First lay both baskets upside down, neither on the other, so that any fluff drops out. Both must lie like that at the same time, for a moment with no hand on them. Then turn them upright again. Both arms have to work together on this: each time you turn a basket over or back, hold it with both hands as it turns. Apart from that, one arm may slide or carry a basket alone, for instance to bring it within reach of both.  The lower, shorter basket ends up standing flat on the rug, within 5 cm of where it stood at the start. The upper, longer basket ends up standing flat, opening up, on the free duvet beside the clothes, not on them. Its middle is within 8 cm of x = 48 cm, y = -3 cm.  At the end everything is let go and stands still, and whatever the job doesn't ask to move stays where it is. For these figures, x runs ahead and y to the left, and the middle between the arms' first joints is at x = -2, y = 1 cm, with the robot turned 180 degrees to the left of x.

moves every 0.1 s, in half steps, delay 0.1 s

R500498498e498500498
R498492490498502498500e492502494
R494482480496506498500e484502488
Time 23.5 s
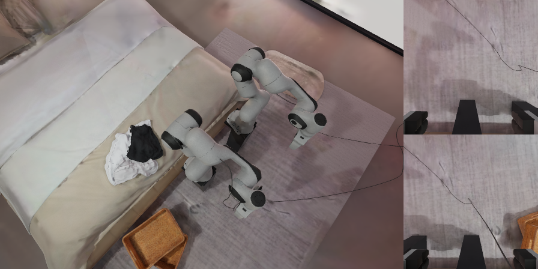C569 R567812270501600500432501426079e481728348 L653812364499600498436498423078e567727441

R488470466494512496500e472504478
R484460452492516494500e460506468
R478454440492520492500e450510458
R470452430492524492500e442512448
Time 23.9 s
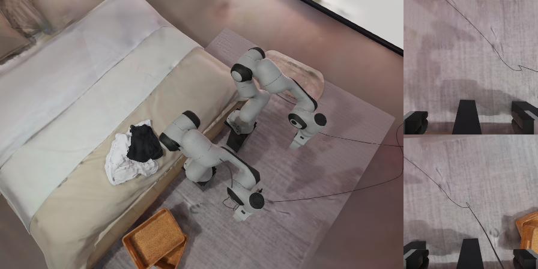C569 R566808264504600496429500430079e478729346 L653812364499600498436498423078e567727441

R462454420492530492500e436516440
R452460410494534492500e434520430
R444470400496538492500e432524422
R434484392498542494500e432530414
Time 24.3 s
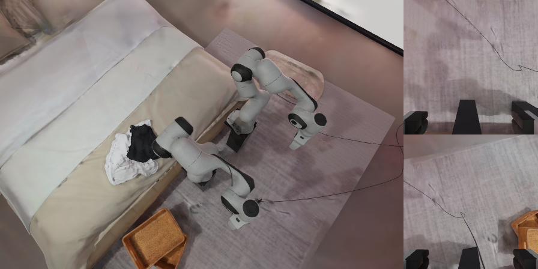C569 R560801251508599490419501441079e470731338 L653812364499600498436498423078e567727441

R426502384498544496500e434534406
R420522380500546498500e438540400
R416544380502548500500e442544396
R414566380504550504500e448550392
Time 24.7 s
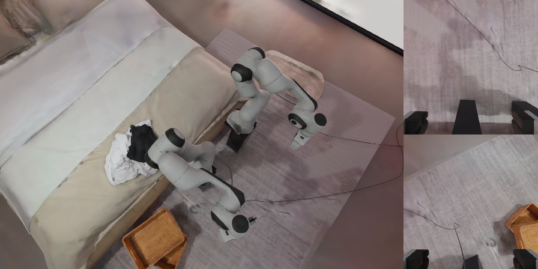C569 R548802232508599485408502461079e461735325 L653812364499600498436498423078e567727441

R412588384504550506500e456552390
R414608392506550510500e462556390
R414624402506548514500e470558392
R416634412506546516500e478558394
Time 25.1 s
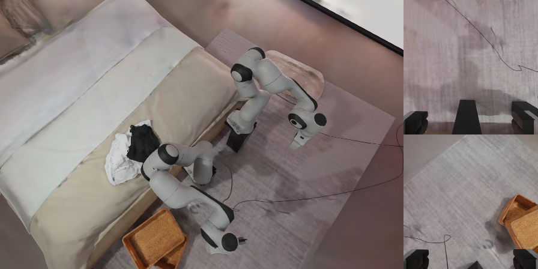C569 R533815214501599485401499486079e454742310 L653812364499600498436498423078e567727441

R420640422504542520500e484558400
R424640434504538522500e490558406
R428636446502534522500e496554414
R436626458502528522500e500550424
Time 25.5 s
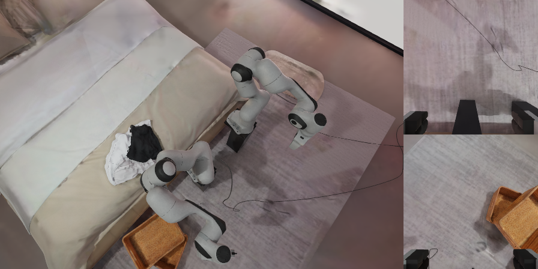C569 R520837203488599488401489507079e452749297 L653812364499600498436498423078e567727441

R442612466502524520500e502544434
R450594474500520520500e502538446
R462572480500516516500e504532456
R476548486500510512500e502524468
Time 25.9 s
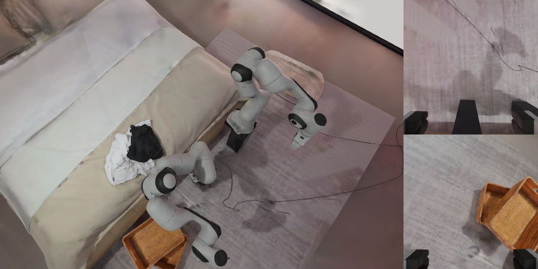C569 R510854199477597491404479519079e452755288 L653812364499600498436498423078e567727441

R488526490500506508500e502516480
R496514492498504504500
R498508494
R500508496
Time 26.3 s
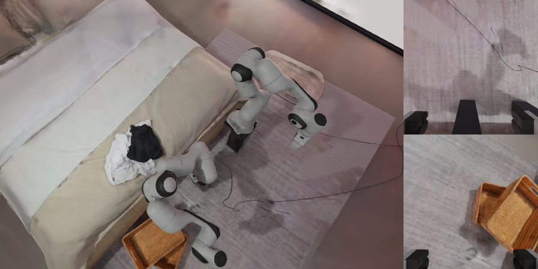C569 R508857198474596491405477522079e453756286 L653812364499600498436498423078e567727441

R500508498
R500508498
R500508498
R500506498
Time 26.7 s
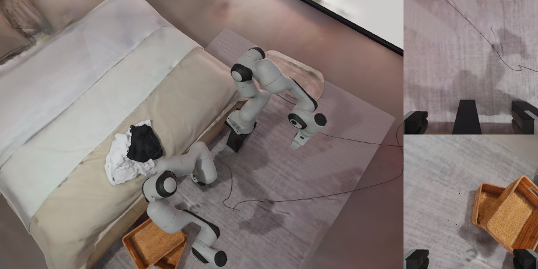C569 R508858197474596491405476522079e453757285 L653812364499600498436498423078e567727441

hold
hold
hold
hold
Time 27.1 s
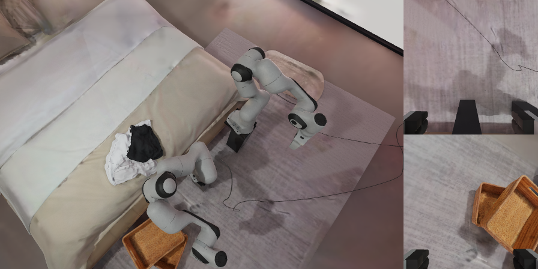C569 R508859197474596491406476523079e452758285 L653812364499600498436498423078e567727441

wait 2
R488508500500502502500
R474516500500506502500
R440540496498514504492
R412558494496520504492
R388576492494526504500
